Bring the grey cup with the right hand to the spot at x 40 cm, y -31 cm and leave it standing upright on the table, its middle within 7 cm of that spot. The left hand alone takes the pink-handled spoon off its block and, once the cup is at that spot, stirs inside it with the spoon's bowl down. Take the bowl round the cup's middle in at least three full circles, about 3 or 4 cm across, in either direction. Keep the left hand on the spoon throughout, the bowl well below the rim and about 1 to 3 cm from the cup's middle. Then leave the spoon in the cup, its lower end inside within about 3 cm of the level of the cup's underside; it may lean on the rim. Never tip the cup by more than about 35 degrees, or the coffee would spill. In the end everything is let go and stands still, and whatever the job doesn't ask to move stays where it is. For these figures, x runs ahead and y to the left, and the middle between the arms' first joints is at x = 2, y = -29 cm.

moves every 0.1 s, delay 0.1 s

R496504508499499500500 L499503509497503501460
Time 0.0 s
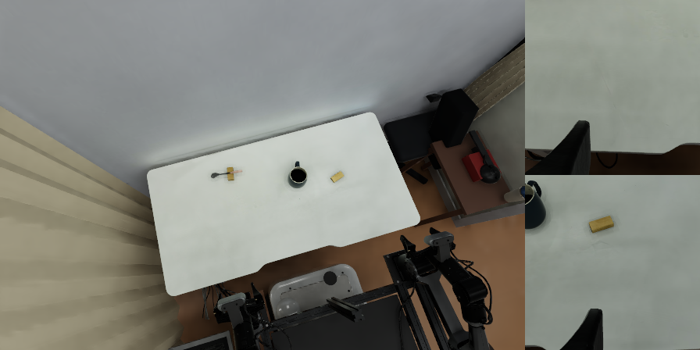C573 R622756280481564574597503523100 L472760237480567571596498528100

R492508516497498499500 L498505518495507502460
R486513527495497499500 L497508531492511504475
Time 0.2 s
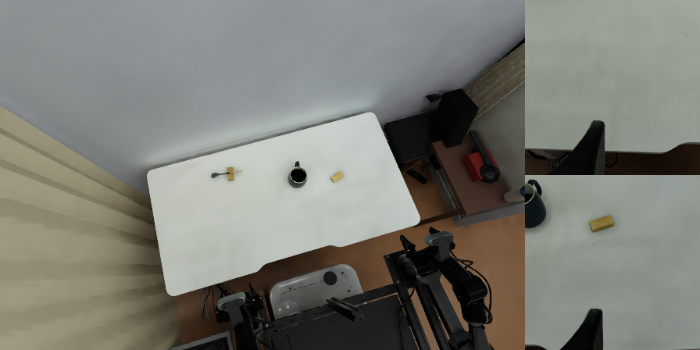C573 R621757281480565573597503523100 L471760238481569570596499527076

R482516533495497499500 L497511539490513506494
R482514532496497499500 L497510537491512506500
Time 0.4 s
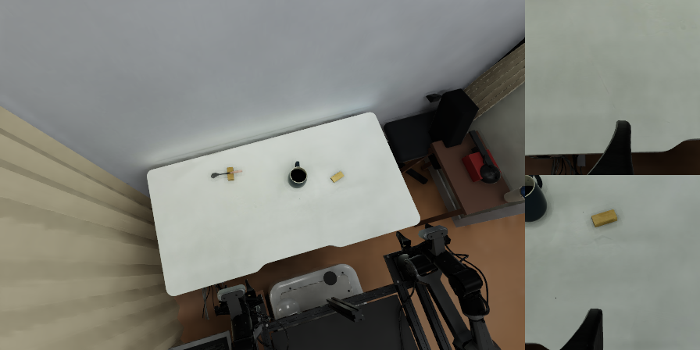C573 R618760286480569570597503526100 L471762245485573567598503519061

R481514533496497499500 L497511538492513507500
R480514534496496499500 L499512540491513507500
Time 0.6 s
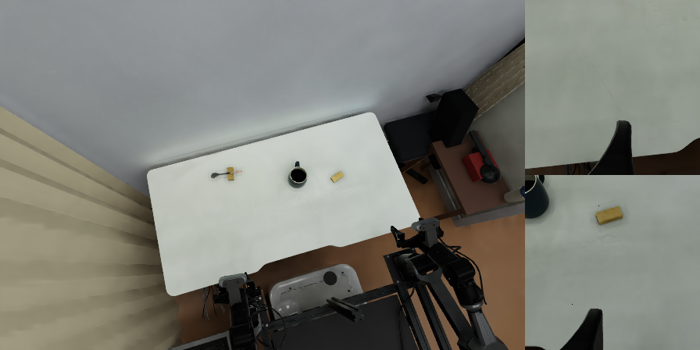C573 R616762290479571568596503527100 L470763249485575564599508514061

R481513531497496499500 L500512538492512507500
R478513531497496499500 L500513539492512508500
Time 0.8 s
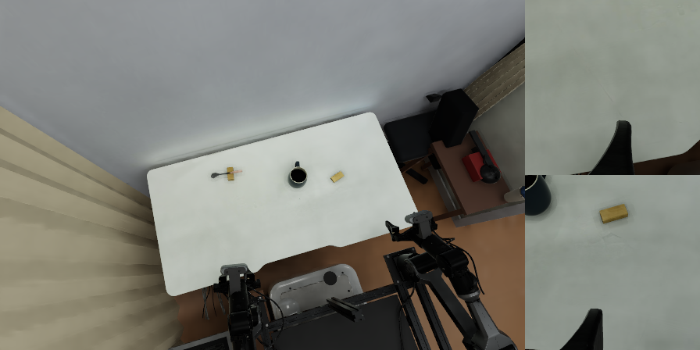C573 R613765295478573565596503529100 L471766255488579561599511505061

R478514533496496498500 L499512541493511509500
R480512531496497498500 L500510539494511508500
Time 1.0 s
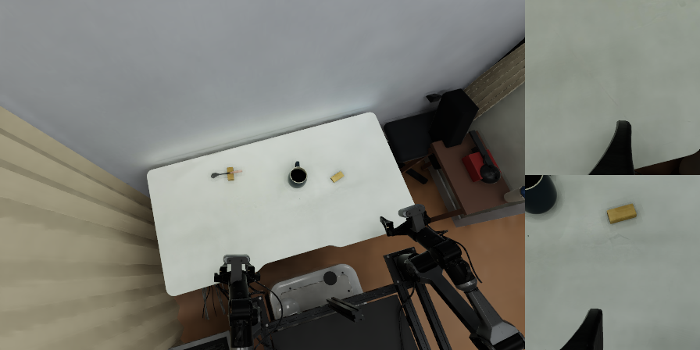C573 R610767299477575561595504531100 L470769260488582557599516498061

R478510532497497498500 L501510540494512508500
R475508533498496498500 L502512542494513508500
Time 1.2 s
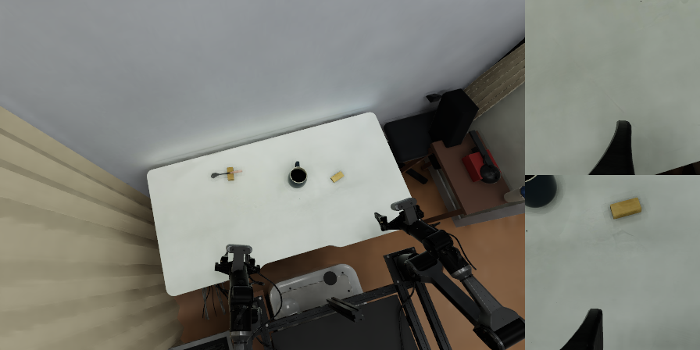C573 R607771304478579558595504532100 L470771266487583554598520491061

R475507532498496498500 L502512540494513509500
R474507532498496498500 L502513541494513509500
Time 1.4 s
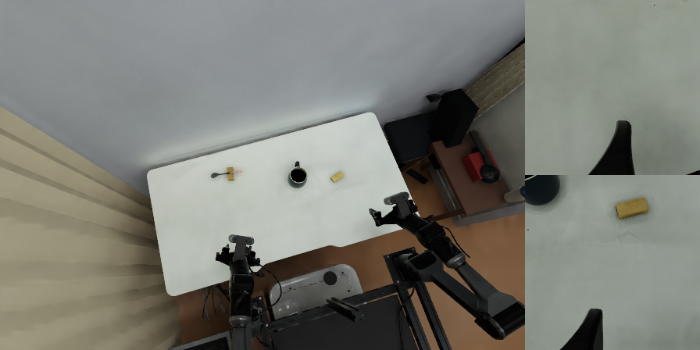C573 R603773308478581555594503534100 L471773273487585551596524484061

R472508532497496499500 L502514542494513509500
R473507531497496499500 L503515541494513509500
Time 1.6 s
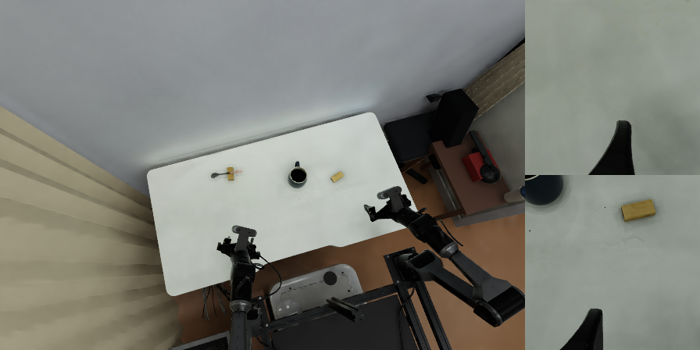C573 R599775313478583552593503536100 L471776279486587547593528477061

R472508530497496499500 L504517540494513509500
R470508529497495498500 L504517541495514509500
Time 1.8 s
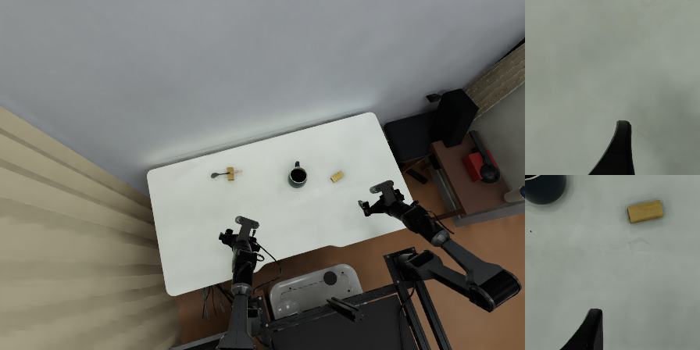C573 R595778317478585548593503537100 L471779285485589544590531469061

R470509528497495498500 L503518540495514509500
R469509527497495498500 L503519541494514509500
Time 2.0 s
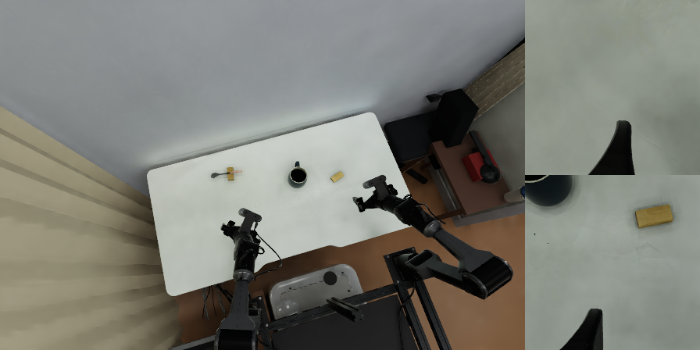C573 R591780321479587545592502539100 L471782291484589542586534462061

R469510526497495498500 L504520541494513509500
R469510525497496498500 L504520540494513509500
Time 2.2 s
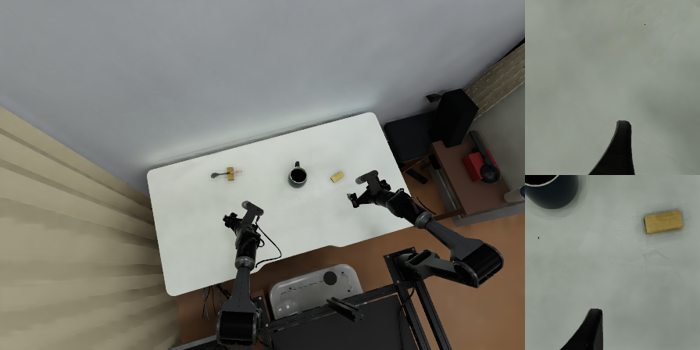C573 R586782325479588542591502541100 L472785298482590540581536454061

R469511523496496498500 L504521539495513509500
R469512522495496498500 L503521539495513510500
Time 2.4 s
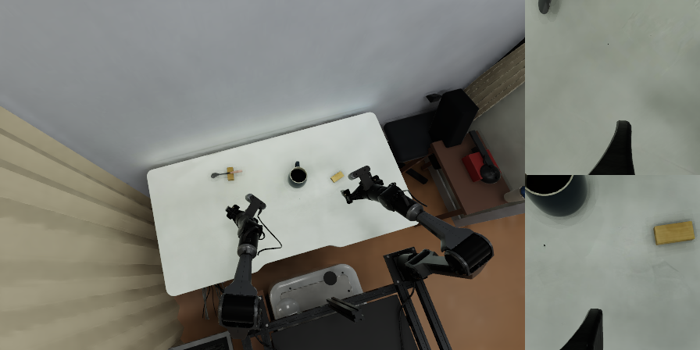C573 R581784329479589540590502544100 L472788305480590538576539448061

R469512520495496497500 L503522538494513510500
R469513519495495497500 L504522538494513510500
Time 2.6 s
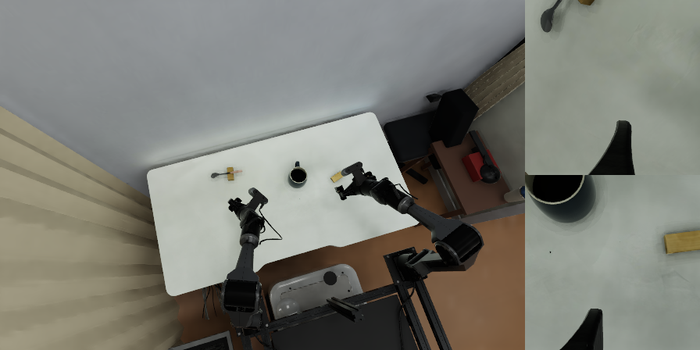C573 R575787334479591536589502545100 L473793313478590537568542440061

R468513518495495497500 L503523537494513511500
R469513518495495497500 L503523535494512511500
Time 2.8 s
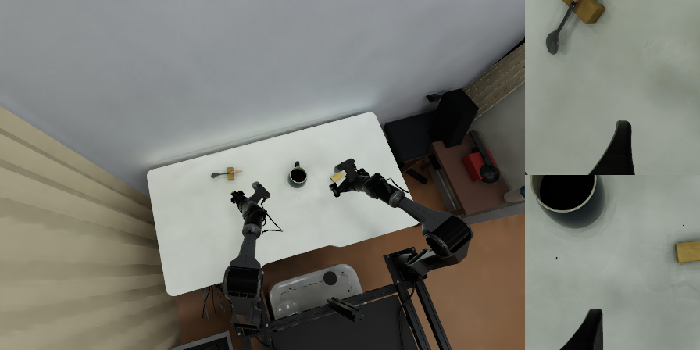C573 R569789337480592533588502548100 L474797320476590537561543434061

R468513517495496496500 L502523535494512512500
R468514516495496496500 L502524535494512512500
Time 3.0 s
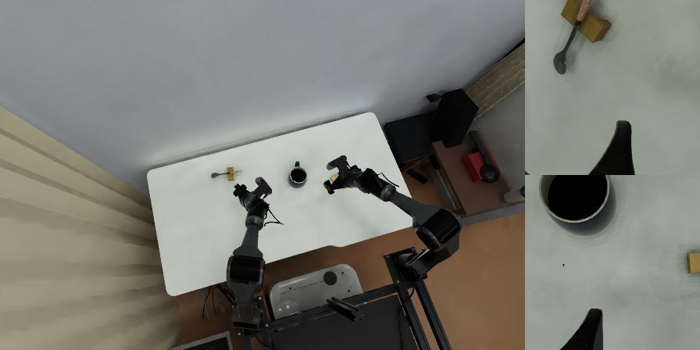C573 R564792340481594530587502550100 L475800326473589536554545429061

R468514515495496496500 L502523534495512512500
R468515514495496497500 L502524534495512512500
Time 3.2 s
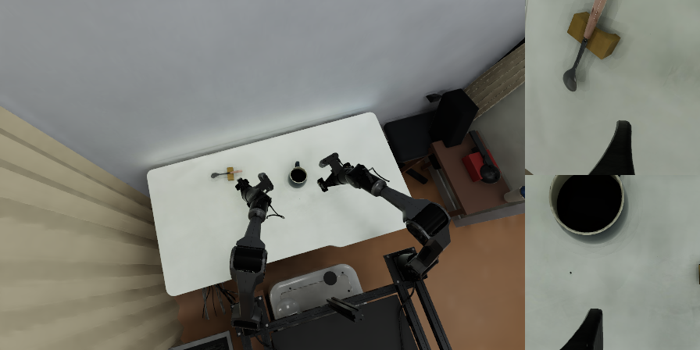C573 R560794342482594527586501551100 L475803331471589536549546426061

R468515513495496497500 L503524534495512512500
R468514512495496496500 L503524533495512512500
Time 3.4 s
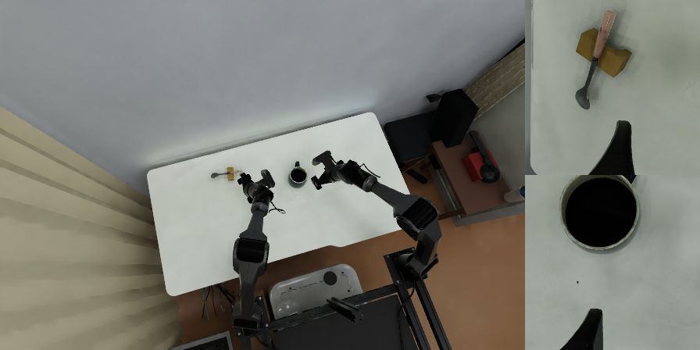C573 R555797345483595525585501553100 L475808337468588536540547422061

R469514510495496496500 L502522529496511511500
R473513509495496497500 L501518524497509509500
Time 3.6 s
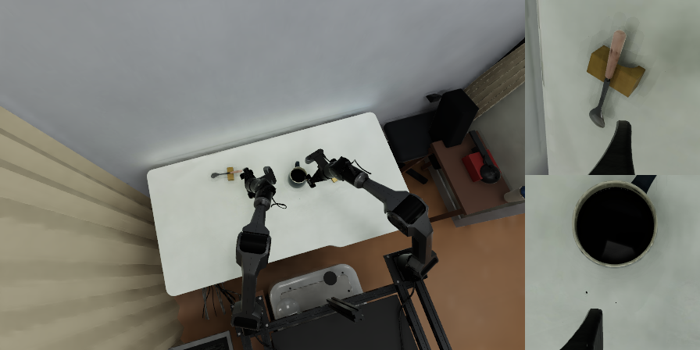C573 R549800347485596522584501554100 L476812343465586537532548418061

R477511507496497497500 L501515519498507508500
R481509505497497498500 L501512515498506507500
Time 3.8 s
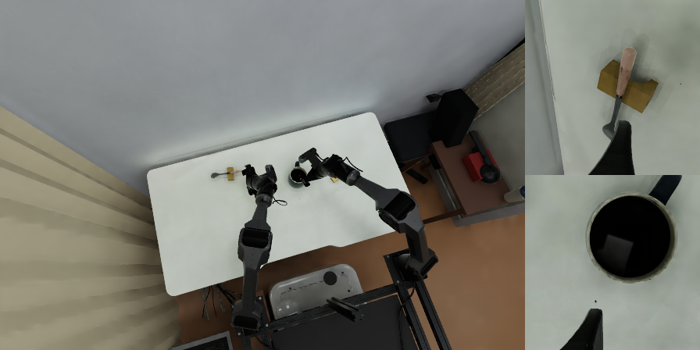C573 R545802348486597519583501556100 L476815347464585538526548416061

R485506504498497498500 L501510511498505506500
R488504504498498498500 L501508509498504505500
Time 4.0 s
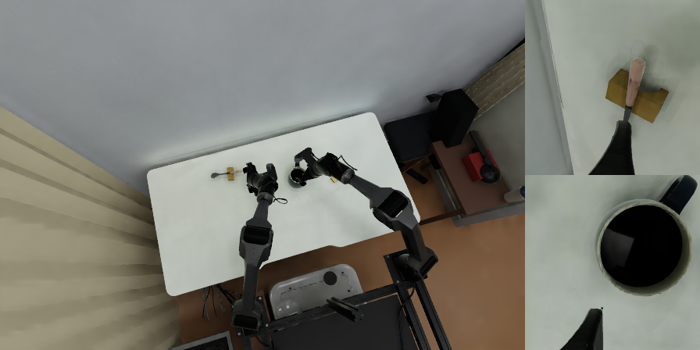C573 R541804349487598517582501557100 L477817350462584539522549415061

R490503503 L500506507498503504500
R491502502498498499500 L500505506498502504500
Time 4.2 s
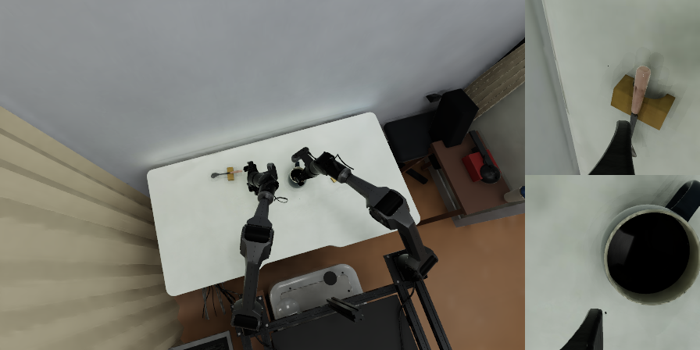C573 R540805350488598516582501557100 L477818351461584539519549415061

R491502502 L500505505499502504500
R492502502 L500505505499502503500
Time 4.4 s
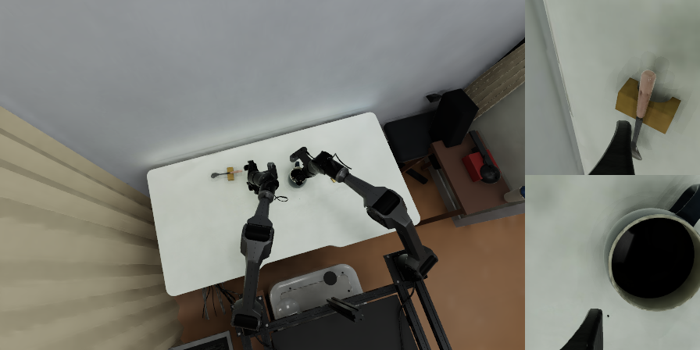C573 R538806350488598515582501558100 L477819352461583539517549414061

R492502502499498499500 L501506505499503503500
R494501502 L500504503499502503500
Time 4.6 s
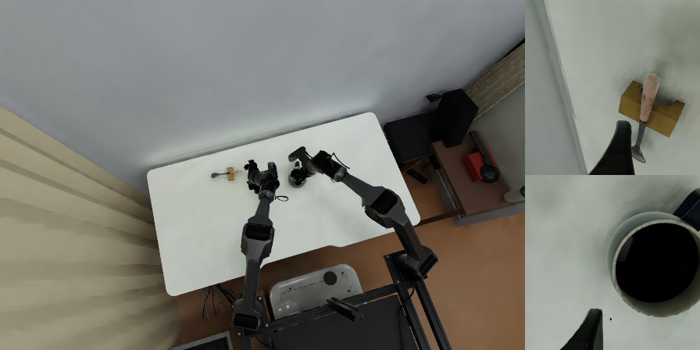C573 R537807351488598515581501558100 L477819353460583540516549414061

R496500501 L500503501
R498499500
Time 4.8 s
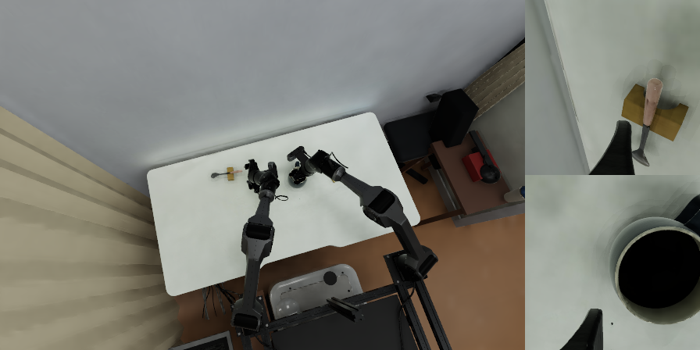C573 R536807351489598514581501558100 L477820354460582540514549414061

R499498500
R499497500
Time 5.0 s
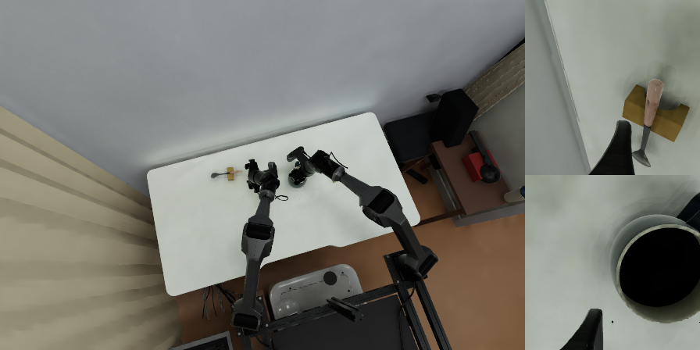C573 R536808351489598514581501558100 L477820354460582540514549414061

R499498500
R499498500
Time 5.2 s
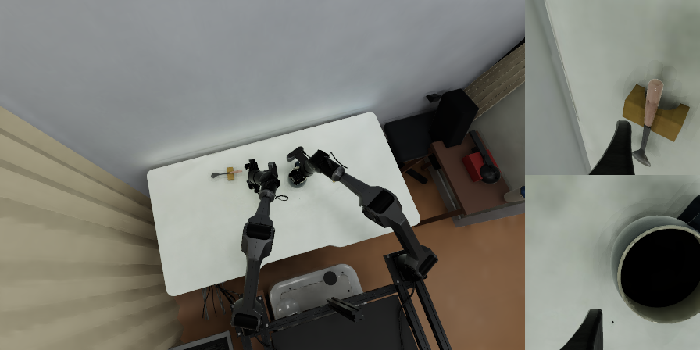C573 R536807351489598514581501559100 L477820354459582540513549414061

hold
hold
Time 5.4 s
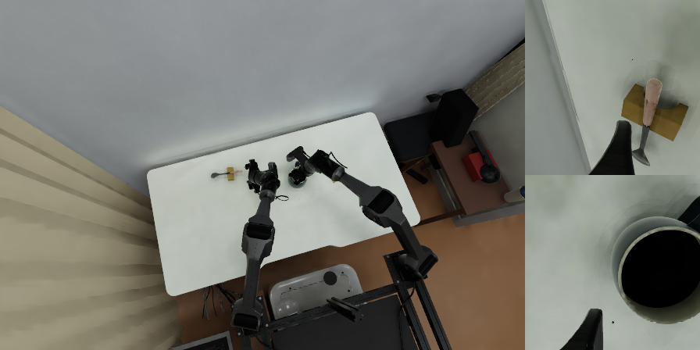C573 R536807351489598514581501559100 L477820354459582540513549414061

hold
hold
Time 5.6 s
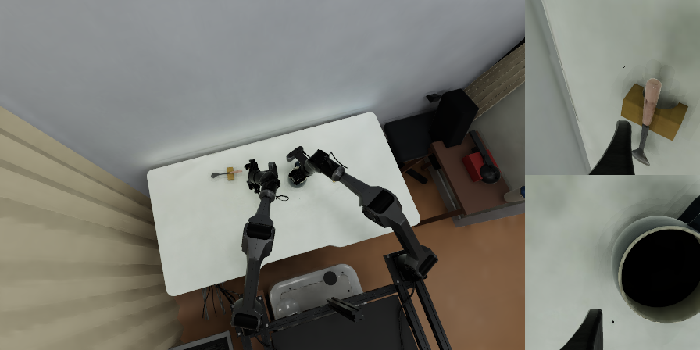C573 R536807351489598514581501559100 L477820354459582540513549414061

hold
hold
R498509501 L494505505498500499474
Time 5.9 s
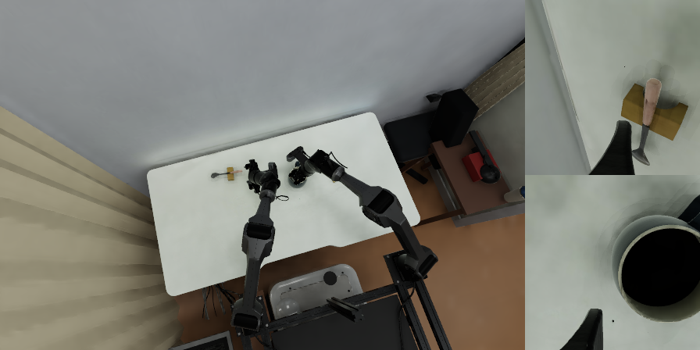C573 R536807351489598514581501559100 L477820354459582540513549414061

R496518501 L488511509497501499474
R495530503 L482520512495501498487
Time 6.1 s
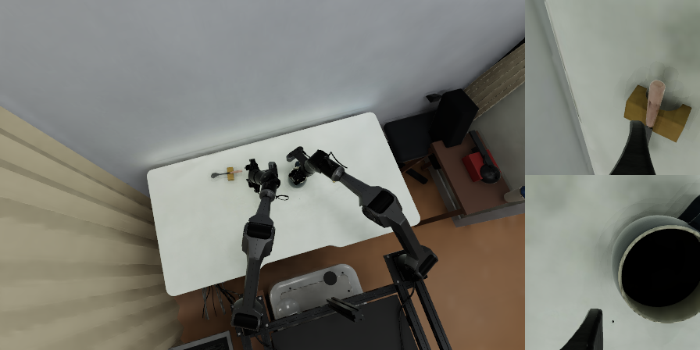C573 R536808351489599513581501559100 L477821355459582540512548413042

R494537505 L477527512493499498500
R493540507 L476532512493499498500
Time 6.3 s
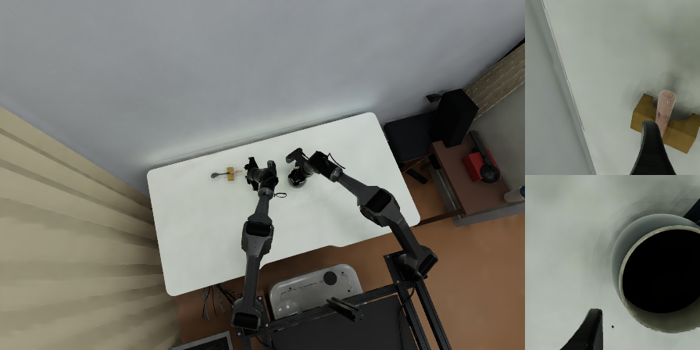C573 R536813351490599513580501559100 L475824358460583539511546412035

R492539508 L478534511494499498500
R493532508 L482529508496499498500
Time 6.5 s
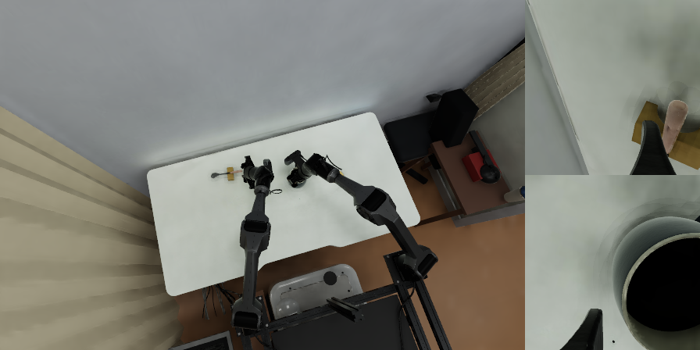C573 R535820351490599512580501560100 L471829360460584535512543411035

R494524507 L487522505
R495515506 L491514503
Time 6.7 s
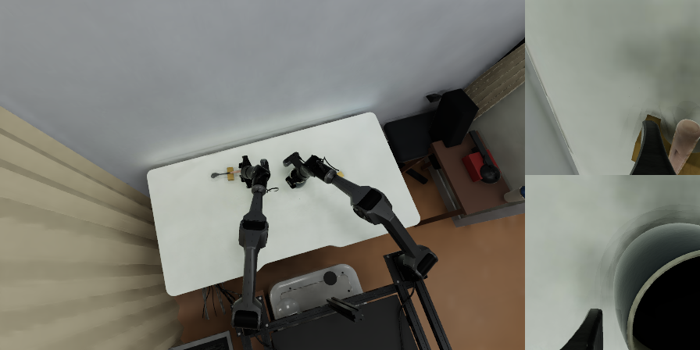C573 R534826352490599512580501560100 L468834362460585534512541410035

R496509505 L494509502
R497504504502500501473 L496504501500499498473
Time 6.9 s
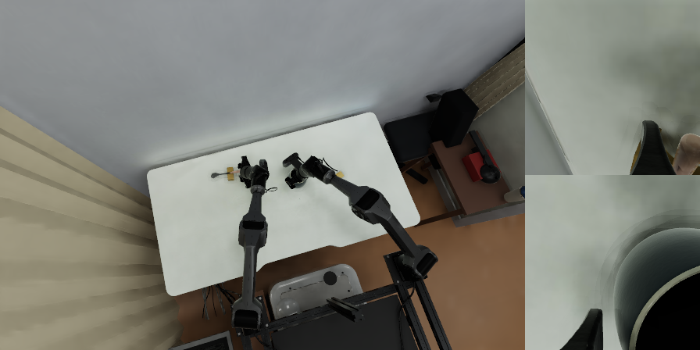C573 R534828352490599512580501560100 L467837362460585533512541409035

R497502503501500501473 L496502500500499498473
R497501503501500501485 L496501500500499498487
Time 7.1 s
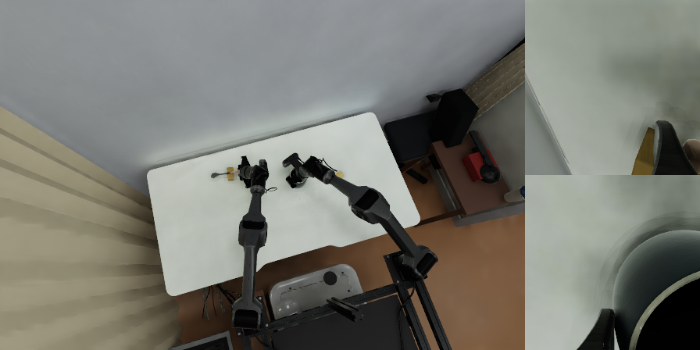C573 R534829352490599512580501560088 L467837363460585533511541409017

R498501503501501501485 L496501500
R498501503501500501485 L497501500
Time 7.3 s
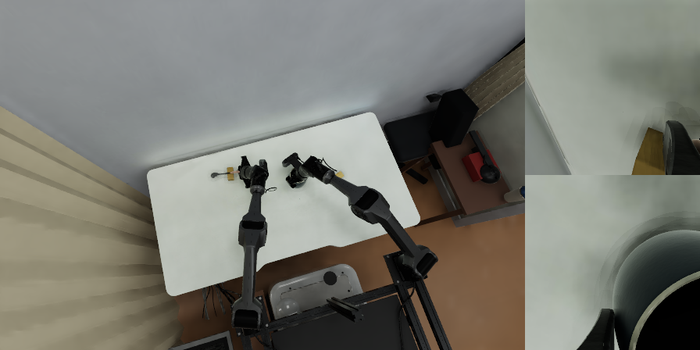C573 R533829353490599512580501560088 L467837363460586533511540409012

R498501503 L497501499
R498496502 L498494499
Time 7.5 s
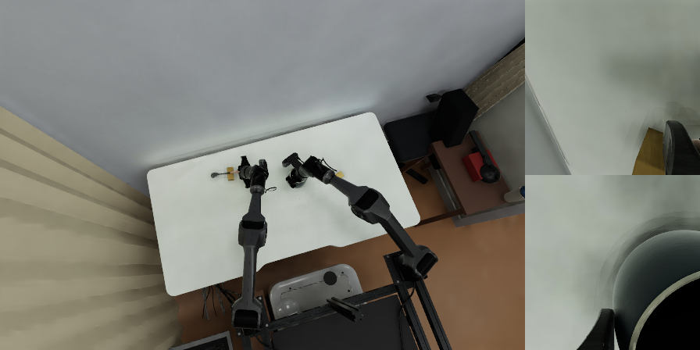C573 R533829353490599512580501560088 L467837363461586533512540409012

R498491502 L498487499
R499482502 L498475499
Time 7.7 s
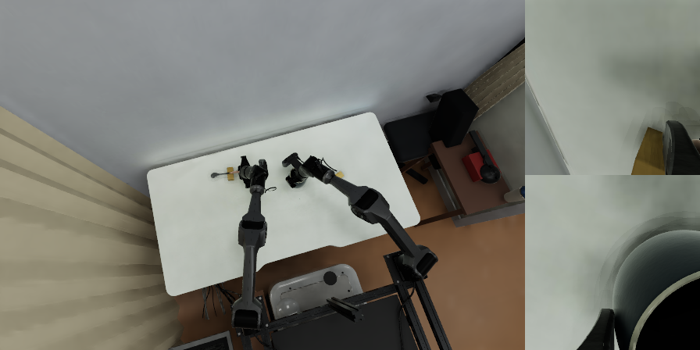C573 R533829353490599512580501560088 L467837362461586533512540409012

R499474502 L499464500
R499475502 L499469501
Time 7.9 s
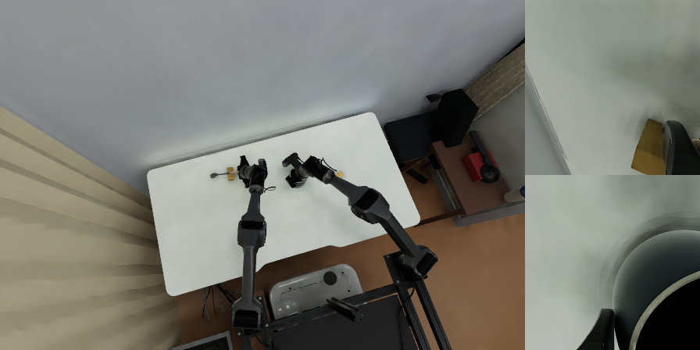C573 R533829352490599512580501560088 L466832362462586532514540409012

R498476503 L500481501
R496477505503500503490 L500492500
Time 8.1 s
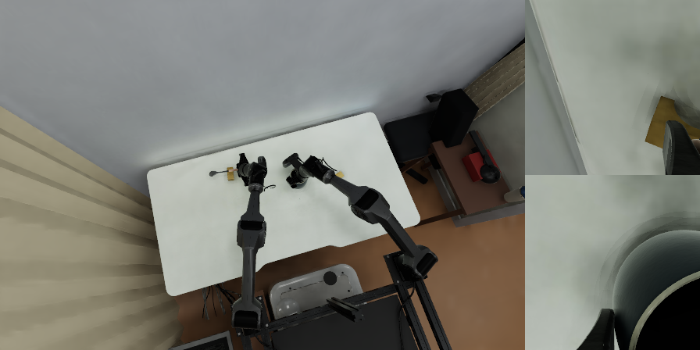C573 R534828352492599510580500560088 L466829363461586533513541410012

R494477506503500503490 L500497498
R494477507503500503490 L500497499
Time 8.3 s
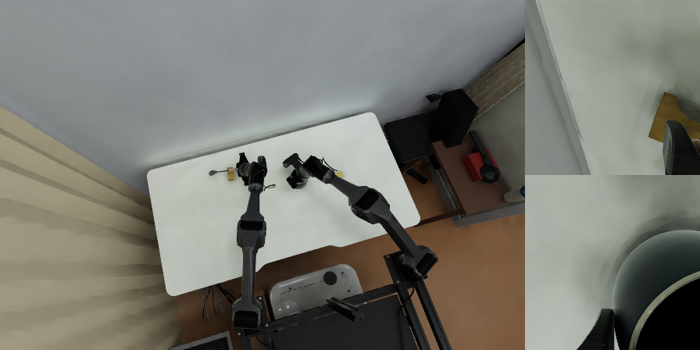C573 R534827351492599510580500560088 L466828363461586533513541410012

R495481506503500503490 L500497499
R497487504502500502490 L500496500
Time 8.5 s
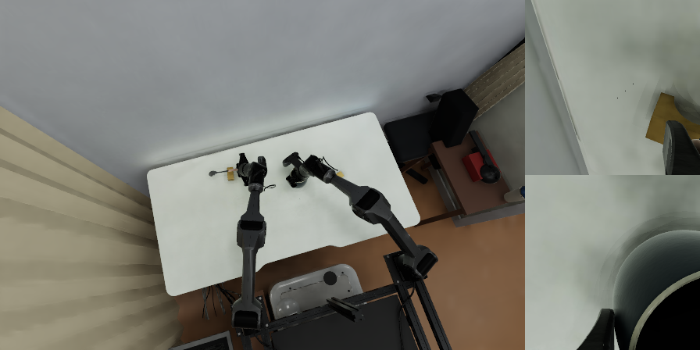C573 R534825352491599512580501560088 L466829363461586533513540409012

R499494503 L500496501
R500500501 L501497501
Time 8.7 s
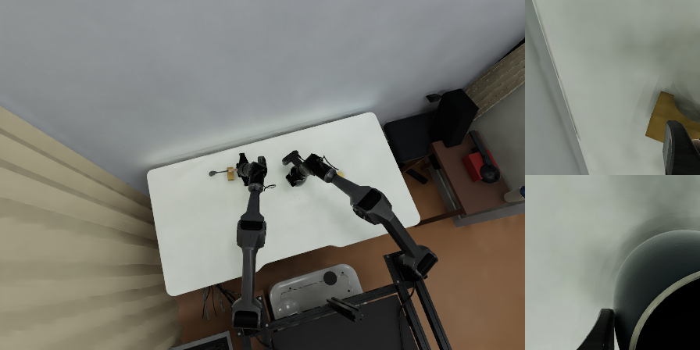C573 R533822353489599513580501560088 L466828363461586533513540409012

R501502500
R501502500
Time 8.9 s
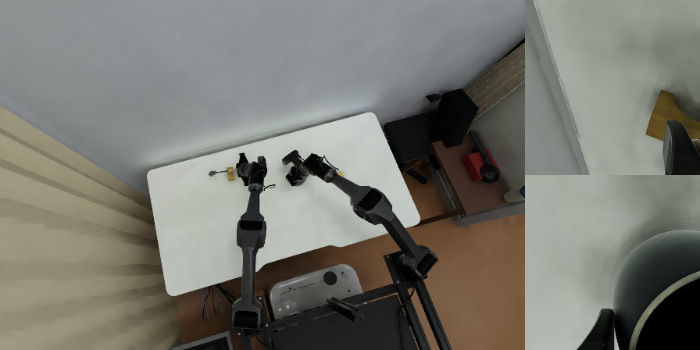C573 R533822353489599513580501560088 L466828362461586532513540409012

R501502500
R501502500
R501502500
R501500493 L503496498501499498500
R501499485500498500490 L505493496502498496500
R500496471500496500490 L509488492504496491500
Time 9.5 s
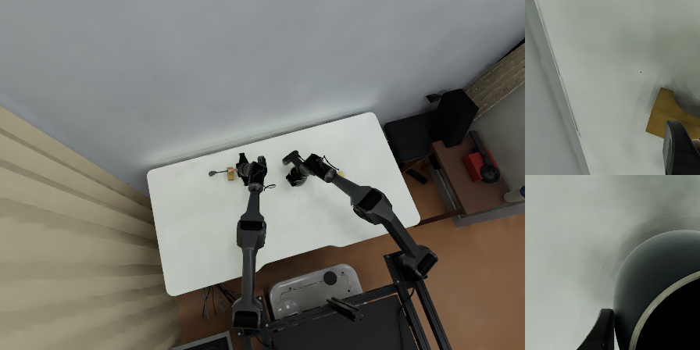C573 R534822352490599512580501560088 L466827362461587532514540409012

R498493462501494501490 L513485491506494488500
R494492470501495501490 L510489495506495490500
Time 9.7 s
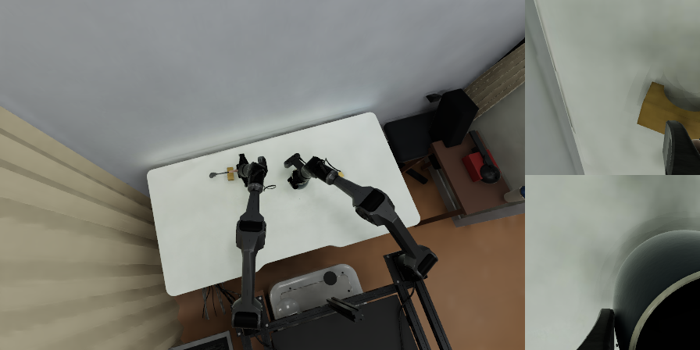C573 R535822348490599512579501561088 L467824360464588532517540410012

R494496468501494501490 L509489495507495490500
R496499465501494501490 L509489493507495490500
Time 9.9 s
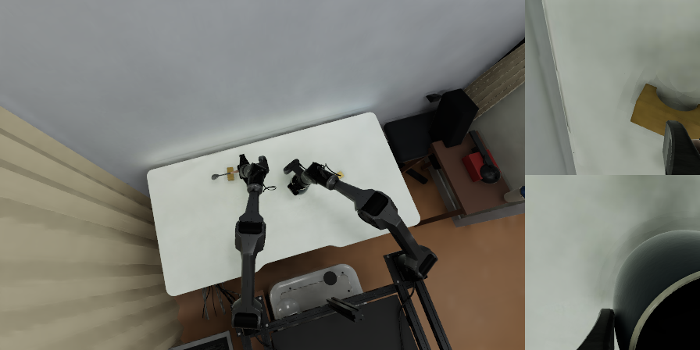C573 R534821342490599511577501564088 L470822359468589534522541412012

R499502465501494501490 L508489492506495490500
R499511470501495501490 L511486491508494488500
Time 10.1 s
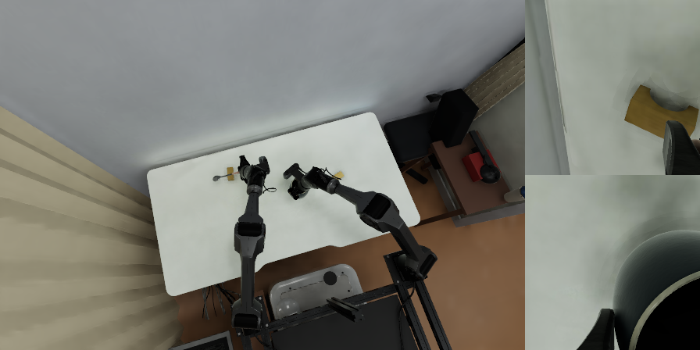C573 R534821337489599511575501566088 L471820357472589535526542413012

R497519475501496501490 L513484489509493487500
R497521484501497501490 L515482487510493485500
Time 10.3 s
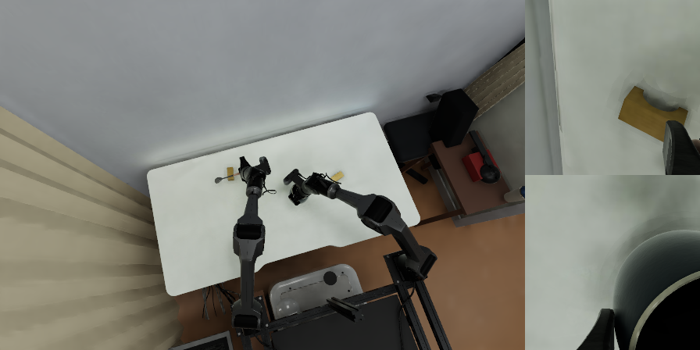C573 R534822332489599511573501569088 L473817355476590537530544415012

R499520492 L516481486511493485500
R500517496 L517480486511493484500
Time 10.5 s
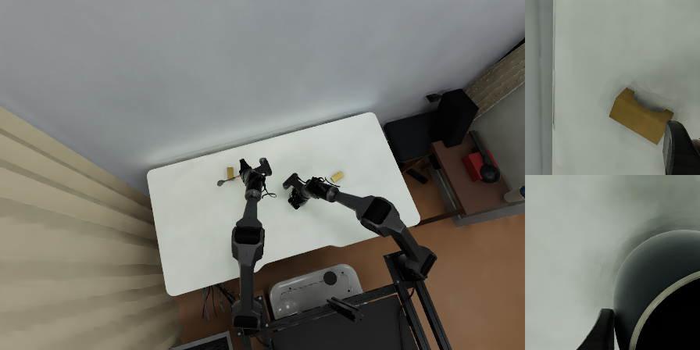C573 R533825329488599511571501570088 L476814352481589541537545418012

R501514497 L518480485511493484500
R501510497 L518480484511493484500
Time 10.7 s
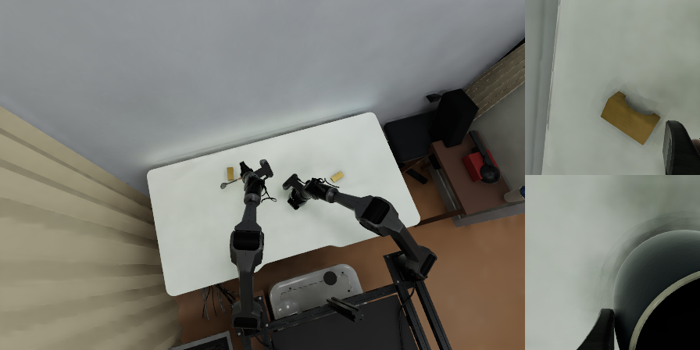C573 R533827329487598512571501570088 L478810349487588545543546422012

R501508496 L519481484511493485500
R501506497500500500514 L520481483511493485500
